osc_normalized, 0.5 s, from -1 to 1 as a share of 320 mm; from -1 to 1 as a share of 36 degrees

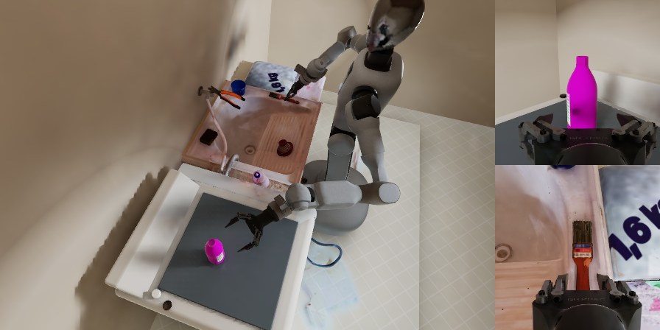R 379 -188 16, 47 -3 -88, -5 -100 0, 47. L 350 856 251, 66 72 -22, 74 -67 0, 102. Camera 185 1154 1261, 18 -52 -84, -95 -32 0

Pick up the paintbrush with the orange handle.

[-0.003, 0.001, -0.035, 0.003, 0.004, -0.001, 0.09, 0.000, 0.000, 0.000, 0.000, 0.000, 0.000, -1.00]
